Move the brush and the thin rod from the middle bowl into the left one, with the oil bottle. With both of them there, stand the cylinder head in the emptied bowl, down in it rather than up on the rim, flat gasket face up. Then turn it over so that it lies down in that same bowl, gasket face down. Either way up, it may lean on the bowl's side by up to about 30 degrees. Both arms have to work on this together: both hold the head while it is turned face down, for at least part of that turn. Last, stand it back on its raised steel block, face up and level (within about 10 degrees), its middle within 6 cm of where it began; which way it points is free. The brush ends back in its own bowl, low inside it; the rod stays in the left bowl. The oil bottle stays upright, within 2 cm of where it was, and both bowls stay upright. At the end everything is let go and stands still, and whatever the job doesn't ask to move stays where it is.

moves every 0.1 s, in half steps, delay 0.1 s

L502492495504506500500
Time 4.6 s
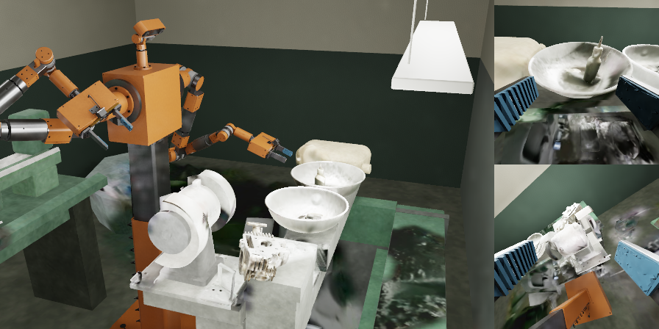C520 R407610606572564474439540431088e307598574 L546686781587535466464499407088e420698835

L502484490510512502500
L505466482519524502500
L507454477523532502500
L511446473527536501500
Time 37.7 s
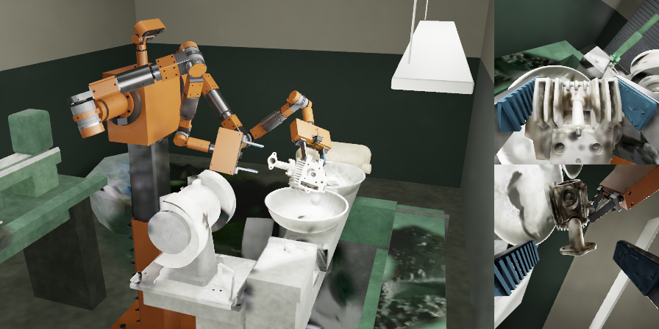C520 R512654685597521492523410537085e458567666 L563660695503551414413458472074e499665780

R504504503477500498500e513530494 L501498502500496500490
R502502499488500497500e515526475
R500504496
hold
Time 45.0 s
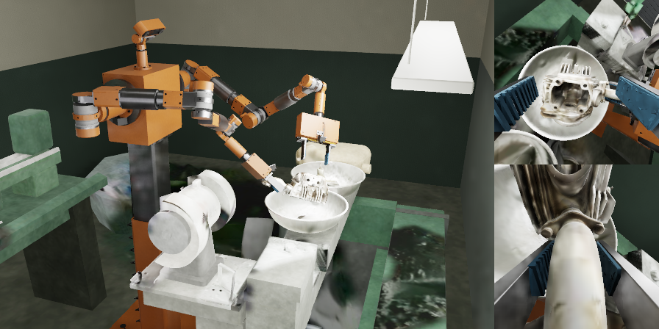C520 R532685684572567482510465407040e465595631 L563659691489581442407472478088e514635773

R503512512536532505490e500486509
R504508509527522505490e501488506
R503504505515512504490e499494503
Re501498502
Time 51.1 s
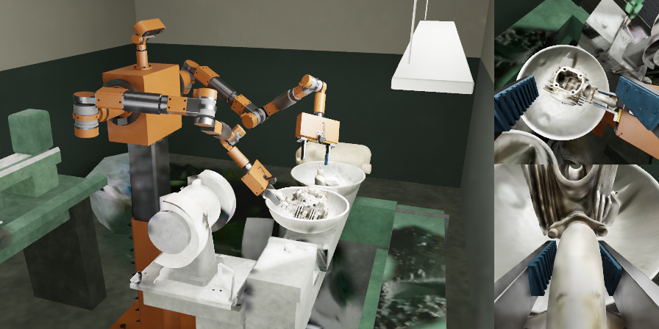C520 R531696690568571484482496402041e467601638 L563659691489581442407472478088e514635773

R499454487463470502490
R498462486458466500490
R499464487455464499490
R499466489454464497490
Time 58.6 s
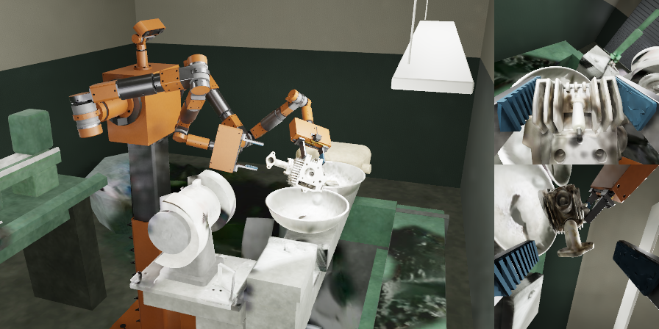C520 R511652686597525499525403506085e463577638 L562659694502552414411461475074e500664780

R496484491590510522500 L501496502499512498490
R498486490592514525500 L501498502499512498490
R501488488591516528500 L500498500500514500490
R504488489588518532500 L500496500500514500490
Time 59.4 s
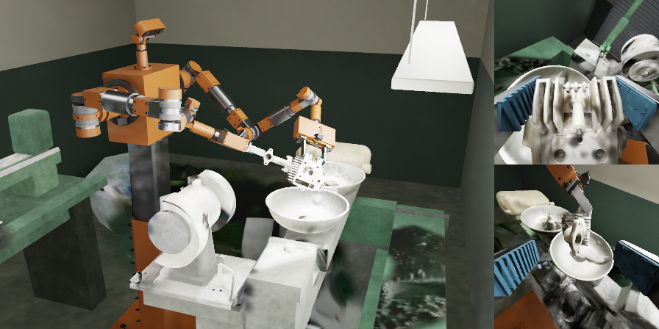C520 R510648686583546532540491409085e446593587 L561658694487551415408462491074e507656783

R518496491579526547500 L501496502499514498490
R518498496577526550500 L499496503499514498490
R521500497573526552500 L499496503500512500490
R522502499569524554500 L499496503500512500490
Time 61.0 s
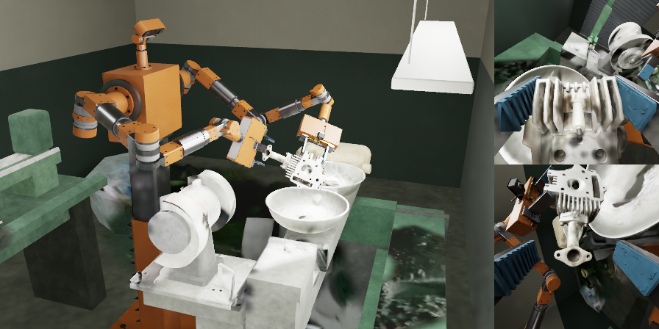C520 R518649687558552563463586464085e434614575 L561656694472551419408463508074e514645783

R518514525507500501500
R531528547514502502500
R541538565519504502500
R541540565512502503500
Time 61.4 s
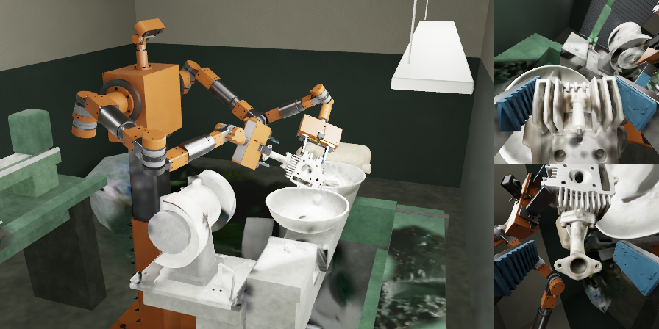C520 R524652694559547566462588471085e437620579 L561656694472551419408463509074e514645783

R540536556
R529526542502500499490
R518516529502500499490
R509510514500500500495
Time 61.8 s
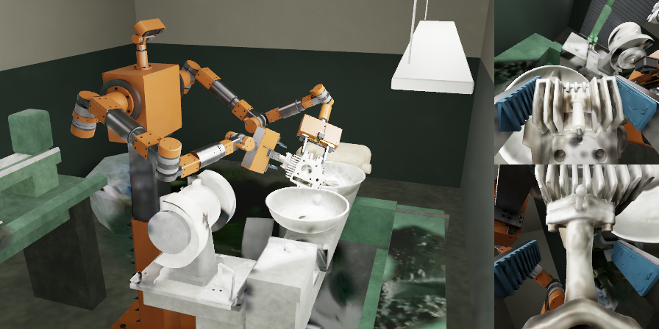C520 R531658704559544568461589476079e443627588 L561656694472551419408463509074e514645783

R502502504
hold
hold
R500500500500500500460
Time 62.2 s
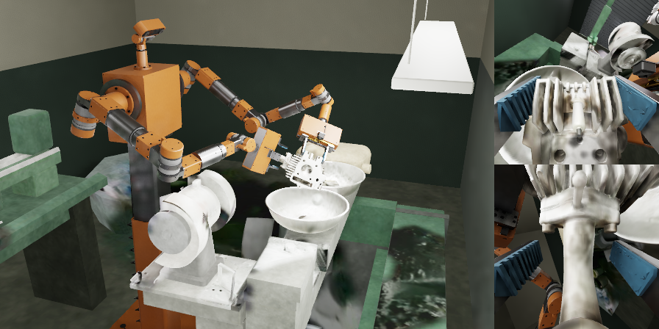C520 R532659705559544568461589476076e444628590 L561656694472551419408463509074e514645783

R500500500500500500460
R500500500500500500460
R500500500500500500460
R501500502500500500460
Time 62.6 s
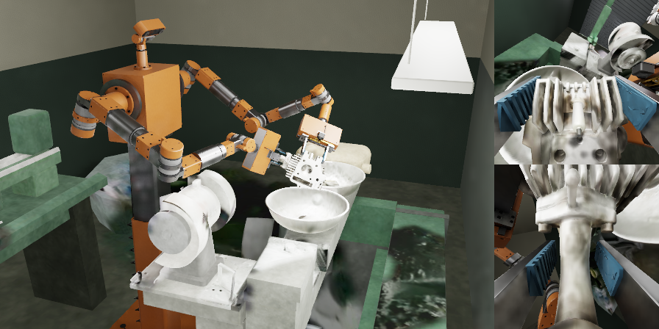C520 R532660705559545568461589475042e444628590 L561656694472551419408463509074e514645783

R500500500500498500460
R500500500500500500460
hold
hold
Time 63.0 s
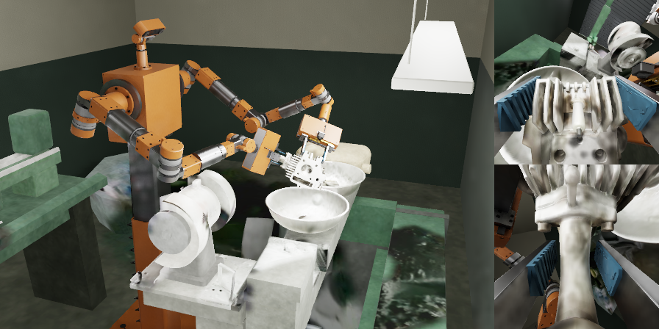C520 R532660705559544568461589475041e444628590 L561656694472551419407464510074e514645783

hold
hold
R500500500494498501490 L502502504496498502490
R501500502487496501490 L503502505492496502490
R504498505474492501490 L504506514480496500490
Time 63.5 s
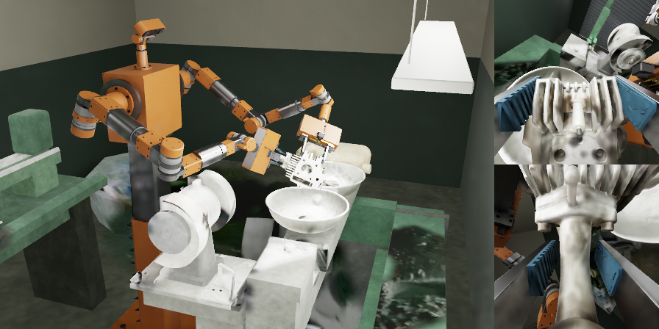C520 R532660705558547567461588472041e446626591 L561656695472549418407463509074e513647784

R506498508463490502490 L505510520472494502490
R507494510461490501490 L505516524470494501490
R506492508461490503490 L505518524469494499490
R504492509472492502490 L501516517477496498490
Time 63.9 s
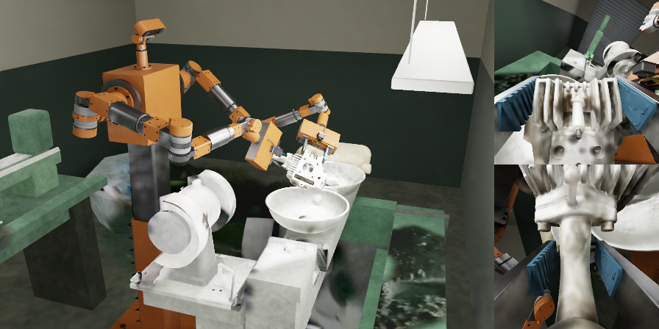C520 R532662705551566555461575447041e452615597 L562657698475530408408462512074e509656787

R504490509482494500490 L501514511487498495490
R503494505493498499490 L500508504493500494515
R502494504 L499506503497502493515
R503494501 L498506501499502494512
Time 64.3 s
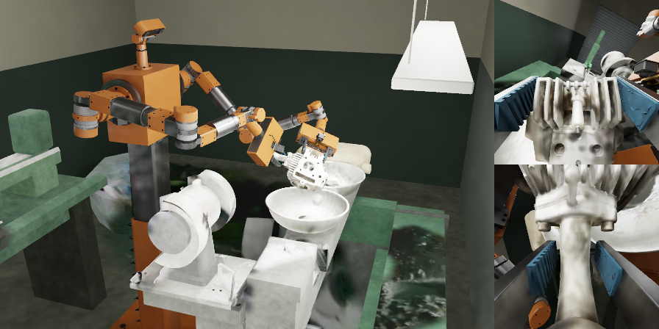C520 R532662706549572549460568439041e456608602 L563657700478521405408462513082e506661788

R503496501498496496490 L500504500
R503496501498496496490 L500504500
R503496501498496496490 L498504501499502494500
R501496502 L503498516
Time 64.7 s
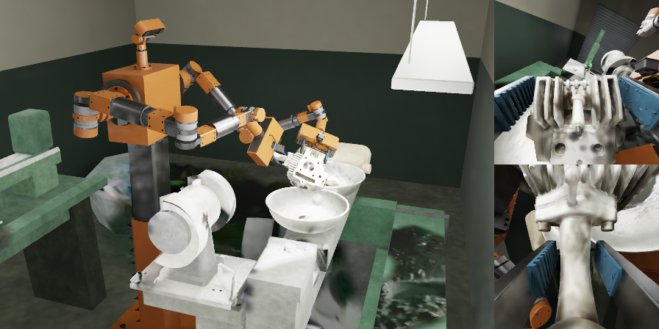C520 R533662706549572549461569439041e456608602 L563657700478521405408464514088e506661789

L508494532
L516490561
L520484581502498499500
R498498486491502500490 L531494589508496494500
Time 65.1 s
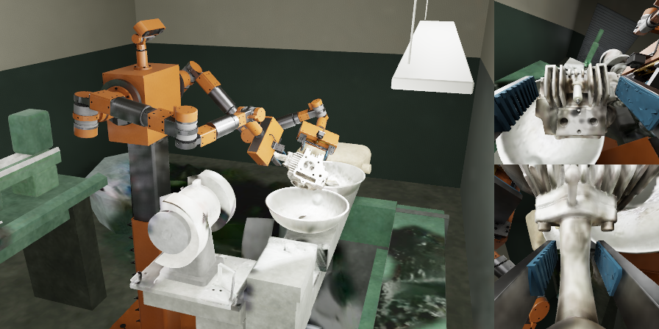C520 R533661706549572549461569438041e456607602 L564656709477522405408464514088e508661793

R495496471482504500490 L536506591512496488500
R493492448473508499490 L542516589517492483495
R488490433465510501490 L542522584520492482495
R488488417459512502490 L541524582522492481495
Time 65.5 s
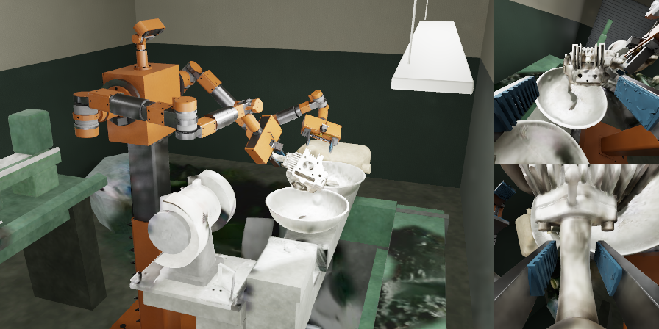C520 R531661698550579535459558430041e456600603 L572657728484532407404471506086e511659804

R489488410454512502490 L541526582522492481500
R488490408454514502490 L541526582522492481495
R488494408456518501490 L541526582521492484495
R489500406461524503490 L541524582521492484494
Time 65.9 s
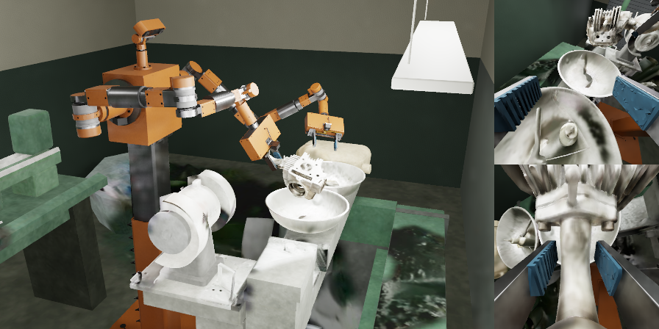C520 R528659679550586503451531418041e457586607 L581663745495548413401484496080e513658815

R491504407465530505490 L541524582522492481500
R494508408468538508490 L541526582522492481495
R496512407473542508490 L541526582520492482500
R495518405475544507490 L534542568517494485500
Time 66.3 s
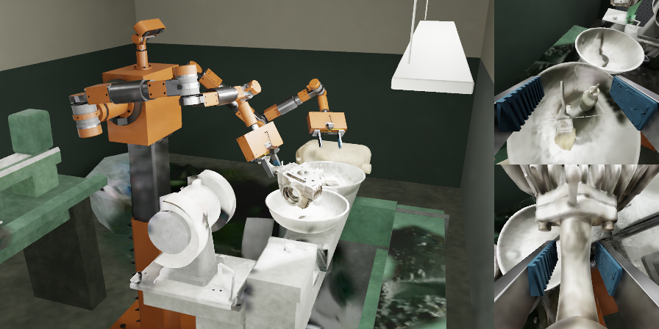C520 R526660660543585470433508426041e458580614 L590668762508561421401498488074e514657824

R496520402475546507490e513508538 L526558554515496489500
R492524402479546508490 L511572528508498494500
R488524400481544507490 L502580510
R481526398484540503490 L496582502
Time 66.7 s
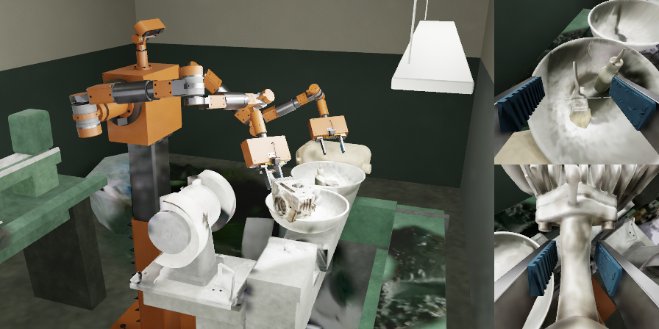C520 R524664639524581446415491449041e461583620 L595680771515567427401506485074e511659829

R476526398487540501490 L498580501
R473526396489538501490 L497568499
R472526394489538501490 L498552501
R470528395489538501490 L498526501
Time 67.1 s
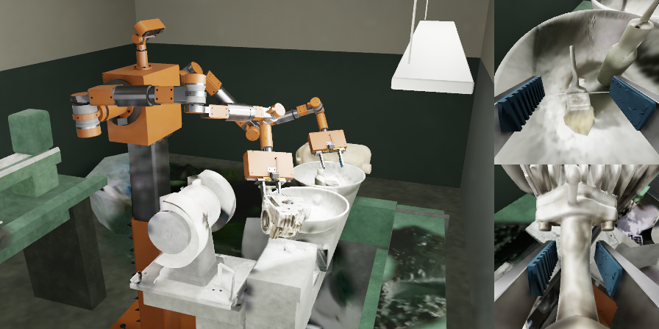C520 R520670619505576435405484473041e461588618 L594695771515567427401506485074e508664828

R470530395491536500490 L498508501
R474544417494530501490
R477556438495526498490
R483548464496518497490
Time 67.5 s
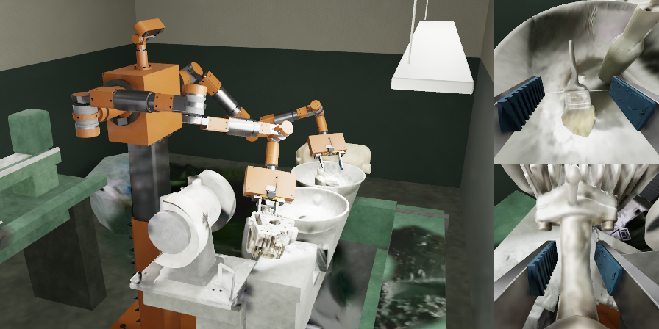C520 R515678599490572432402481494041e461595613 L594698772514567427401505485074e507665828

R490534478497514499490
R494516487496510497490
R496504495498506496490
R498498496
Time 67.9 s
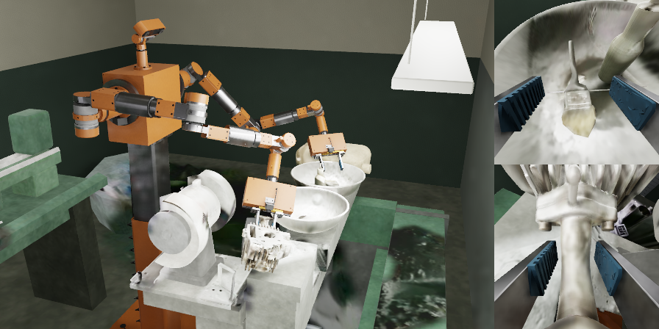C520 R513684596485572432402480500041e461601613 L594698772514567427401506486074e507665828

R498498496
R498498496
R498498496
hold
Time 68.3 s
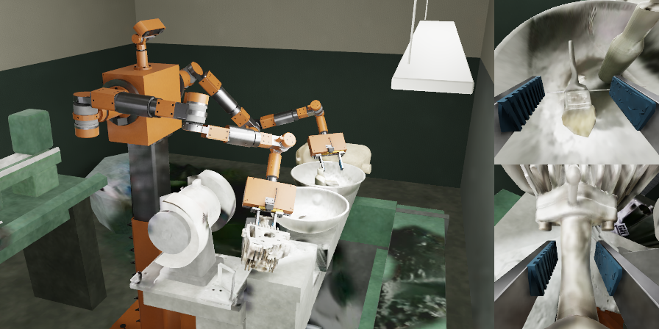C520 R513684596485572432402481501041e461600613 L594698772514567427401506486074e507665828

hold
hold
hold
L504510489499500498493
L506520480500502496493
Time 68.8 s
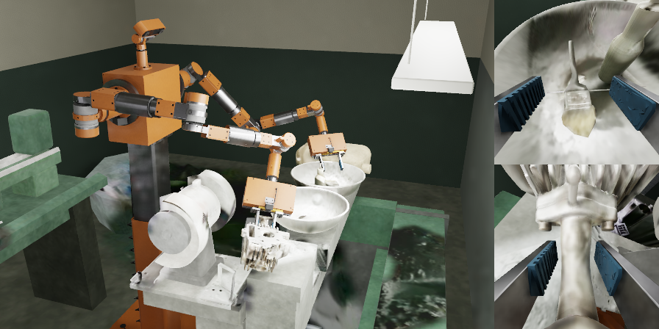C520 R513684596485572432402481502041e461600613 L595698771515567427401506486072e507665828

L509538463501504493487
L515550451502504490489
R499510503 L514554445501502493488
R498520505 L514554445501502493491
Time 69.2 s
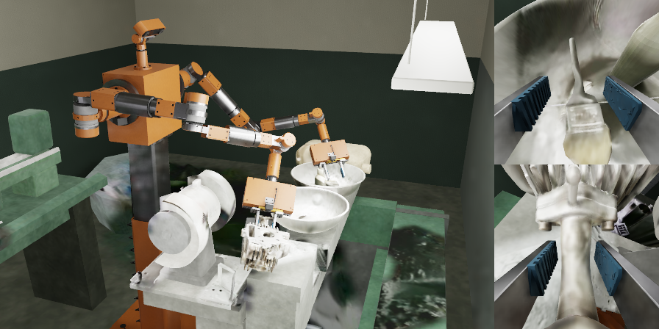C520 R513684596485572432402481502041e461601613 L597706763518566427402512487057e507666823

R498524505 L510540456500502496495
R498522505503498501490 L504526467
R497520504 L505518478
R498518505504500500490 L503516483
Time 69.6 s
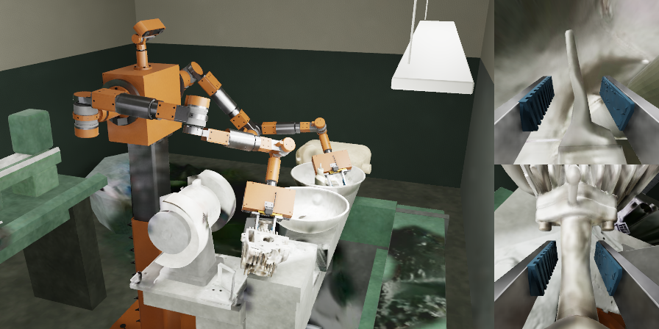C520 R513689597485572432402481501041e461603613 L599714755519566427402515488052e508665818

R498512501 L502508490
hold
hold
hold
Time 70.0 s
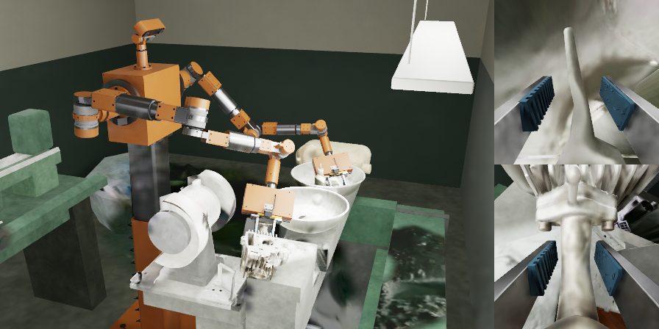C520 R513690597485573433402482502041e461604613 L600715753519566427402515488052e508665816

hold
R501500502500500500540 L500498500500500500460
R500500500500500500540 L500498500500500500460
R500500500500500500540 L500500500500500500460
R499502503500500500531 L500500500500500500472
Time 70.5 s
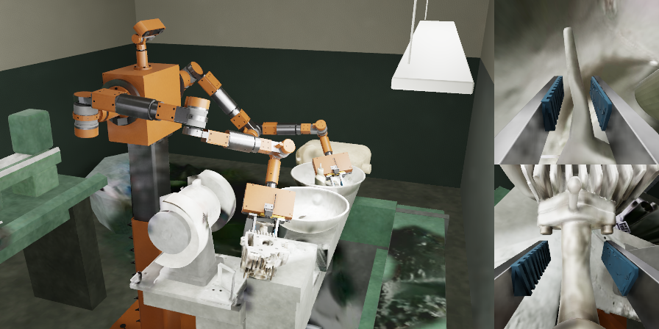C520 R513690596485572433402482502064e461604613 L600715753519566427402515488023e508665816

R501500502500500500519 L500500500500500500484
R500500500500500500506 L500500500500500500486
L500500500500500500487
L500500500500500500487
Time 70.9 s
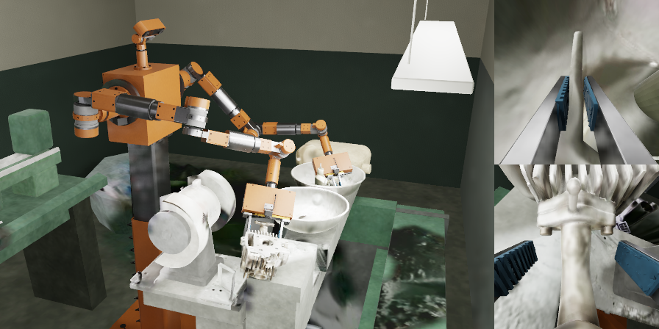C520 R513690596485572433402482502088e461604613 L600715753519566427402515488015e508665816

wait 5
R503490512 L500486500
R504478522 L500470500
R509456538 L499442498
R514440549 L498420496
R513422547 L494396487
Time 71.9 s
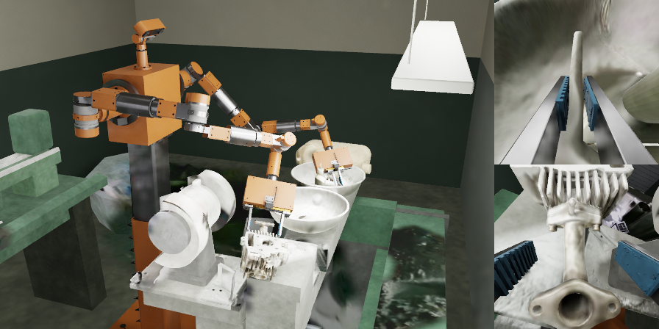C520 R514683602485572432402482503088e462600616 L599707753518566427402514488015e508664816

R509408538 L491382480498500501490
R496406524 L485380467
R483412515 L480380457498500501490
R486434507 L462408429
